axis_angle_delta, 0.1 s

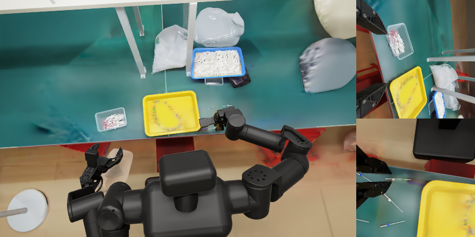R 363 -228 36, 0 0 -100, 99 16 0, 19. L 266 336 208, 78 -20 -59, -25 -97 0, 108. Camera 56 14 1231, 30 -2 -96, -7 -100 -1

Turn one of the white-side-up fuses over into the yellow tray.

right position: -0.1 0.2 -0.4; rotation: -0.60 0.67 -0.45 0.1; gripper: 1.8
